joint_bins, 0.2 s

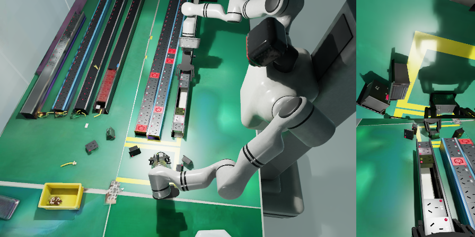R joints 28 90 -86 -43 -101 -90 71, 322 -262 70, 1 57 -82, 100 -1 0, 61. L joints -35 -105 78 38 115 75 96, 392 172 24, 16 -57 -81, 97 26 0, 35. Camera 262 546 1014, 6 -51 -86, -99 -11 0

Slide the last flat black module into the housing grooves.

128 128 128 128 128 128 128 84 142 130 130 164 130 142 111 0
